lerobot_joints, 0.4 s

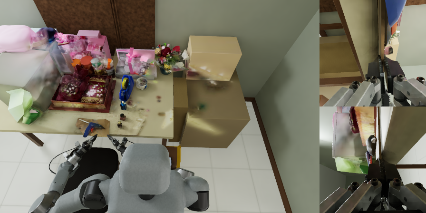R joints -40 89 -45 69 117 19 -17, 452 331 3, 64 77 0, -1 0 -100, 3. L joints 80 -35 -19 -69 -121 34 51, 450 415 2, 84 -54 0, 0 0 100, 3. Camera -150 -35 1284, 56 -1 -83, 2 -100 2
{"right_j1.pos": -39.6, "right_j2.pos": 88.8, "right_j3.pos": -44.9, "right_j4.pos": 68.6, "right_j5.pos": 117.3, "right_j6.pos": 18.6, "right_j7.pos": -17.1, "right_grip.pos": 3, "left_j1.pos": 80.1, "left_j2.pos": -35.1, "left_j3.pos": -19.1, "left_j4.pos": -68.7, "left_j5.pos": -121.2, "left_j6.pos": 33.7, "left_j7.pos": 50.5, "left_grip.pos": 3}

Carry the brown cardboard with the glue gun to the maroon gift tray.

{"right_j1.pos": -39.6, "right_j2.pos": 88.6, "right_j3.pos": -45.2, "right_j4.pos": 68.8, "right_j5.pos": 117.3, "right_j6.pos": 18.8, "right_j7.pos": -17.2, "right_grip.pos": 21, "left_j1.pos": 80.9, "left_j2.pos": -34.8, "left_j3.pos": -19.2, "left_j4.pos": -69.5, "left_j5.pos": -121.9, "left_j6.pos": 33.0, "left_j7.pos": 50.2, "left_grip.pos": 22}
